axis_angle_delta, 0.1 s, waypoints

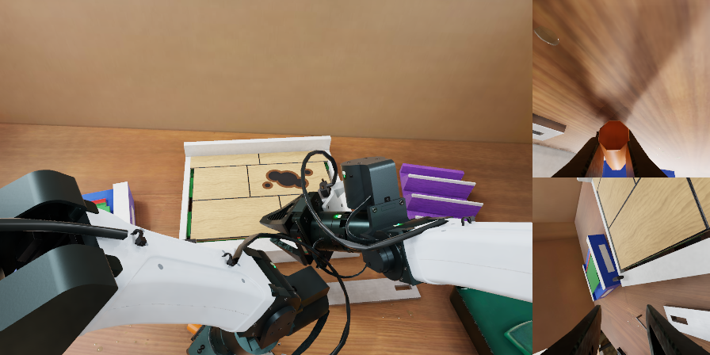R 347 -5 126, 39 77 -50, -22 -45 -87, 39. L 206 83 23, 27 37 -89, -85 52 -4, 17. Camera -19 8 590, 72 0 -69, 3 -100 3

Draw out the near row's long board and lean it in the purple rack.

right position: 0.1 0.1 0.0; rotation: 0.72 -0.37 0.58 0.3; gripper: 3.8
left position: 1.8 0.4 7.2; rotation: -0.98 -0.14 0.17 15.3; gripper: 0.2
